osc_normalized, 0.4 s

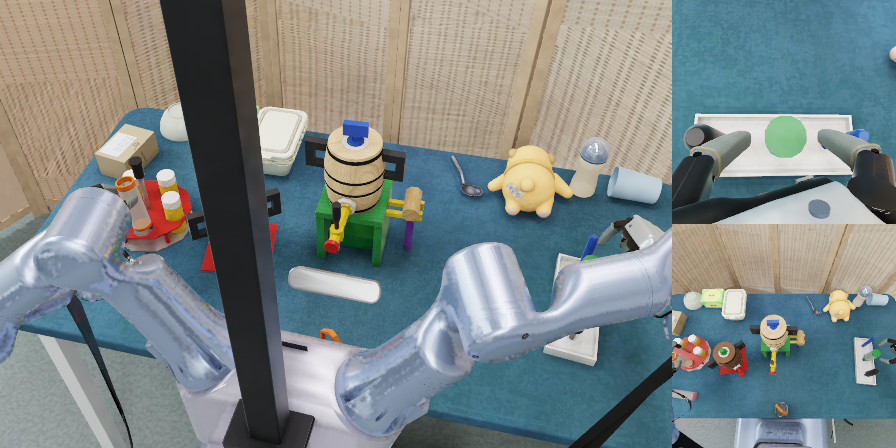R 425 -442 163, 12 57 -82, 99 -10 8, 50, tips 3 65 133, 5 135 140, -7 87 84, -25 86 81, -44 91 80. L 387 460 138, 85 -46 -27, 43 89 -16, 37, tips 0 65 136, 1 125 145, 11 83 87, 29 84 82, 48 90 80. Camera -438 -171 1050, 67 17 -72, 24 -97 0

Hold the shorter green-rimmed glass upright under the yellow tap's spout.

[0.000, -0.069, -0.062, 0.056, 0.063, -0.072, -0.13, 0.000, 0.000, 0.000, 0.000, 0.000, 0.000, 0.000, 0.000, 0.000, 0.000, 0.000, 0.000, 0.000, 0.000, 0.000, 0.000, 0.000, 0.000, 0.000, 0.000, 0.000, 0.58, 0.000, 0.000, 0.000, 0.000, 0.000, 0.000, 0.000, 0.000, 0.000, 0.000, 0.000, 0.000, 0.000, 0.000, 0.000]
